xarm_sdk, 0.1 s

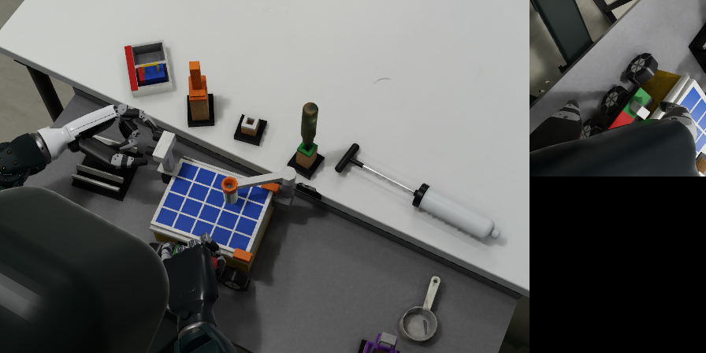R 309 84 28, 23 35 -91, 57 71 42, 83, tips -22 77 172, -22 179 184, -35 84 132, -58 91 125, -76 101 110. L 449 232 93, 16 -98 8, 99 16 1, 43, tips 34 75 176, 42 155 192, 45 88 133, 67 94 123, 84 103 107. Camera 14 -225 1214, 38 21 -90, 49 -87 0
right.set_servo_cartesian([309.2, 84.5, 27.6, 155.3, -2.2, 142.3])
right.set_gripper_position(747)
right.move_thumb(-21.9, 77.5, 171.6)
right.move_index(-21.8, 179.0, 184.3)
right.move_middle(-35.1, 83.8, 132.3)
right.move_ring(-57.8, 91.2, 124.8)
right.move_little(-75.9, 100.6, 110.0)
left.set_servo_cartesian([448.7, 232.3, 92.8, 3.5, 85.3, -77.4])
left.set_gripper_position(369)
left.move_thumb(33.8, 75.0, 175.9)
left.move_index(41.6, 154.9, 192.4)
left.move_middle(44.9, 87.6, 132.8)
left.move_ring(67.1, 94.2, 122.7)
left.move_little(84.4, 103.1, 107.1)

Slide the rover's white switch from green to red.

right.set_servo_cartesian([312.0, 83.0, 26.7, 155.3, -1.8, 142.3])
right.set_gripper_position(732)
left.set_servo_cartesian([448.4, 232.4, 92.6, 3.1, 85.3, -77.7])
left.set_gripper_position(353)
